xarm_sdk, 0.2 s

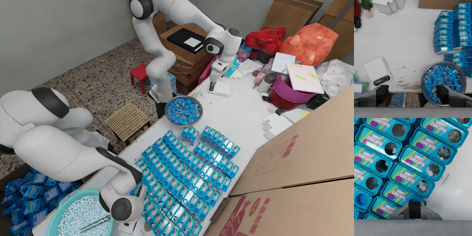R 492 -335 105, -1 -1 -100, 48 -88 0, 0. L 360 491 341, -1 -2 -100, 2 -100 2, 78. Camera 623 -193 957, -36 39 -85, 74 68 0
right.set_servo_cartesian([492.5, -334.8, 104.8, 179.9, 0.5, 28.7])
right.set_gripper_position(0)
left.set_servo_cartesian([359.6, 491.3, 341.0, 178.9, 0.4, 1.4])
left.set_gripper_position(850)

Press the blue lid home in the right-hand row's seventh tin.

right.set_servo_cartesian([491.4, -334.6, 101.7, 179.9, 0.4, 28.7])
right.set_gripper_position(38)
left.set_servo_cartesian([359.6, 491.0, 341.0, 178.9, 0.4, 1.4])
